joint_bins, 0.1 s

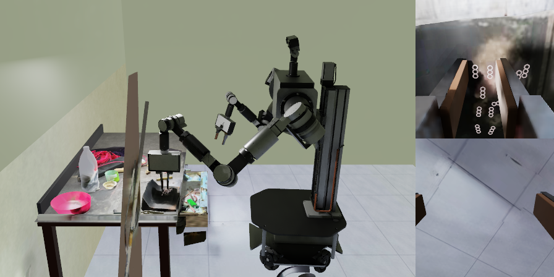R joints 114 -62 -92 -115 33 118 -26, 466 -462 -77, 28 1 -96, 64 -75 18, 74. L joints -138 -74 123 -86 -38 117 54, 679 455 32, 2 0 -100, -100 -3 -2, 18. Torso joints 378. Base. Camera 363 2107 873, 7 -94 -34, -100 -7 0

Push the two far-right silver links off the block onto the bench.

128 128 128 128 128 128 128 255 128 128 128 128 128 127 128 63 128 128 128 128
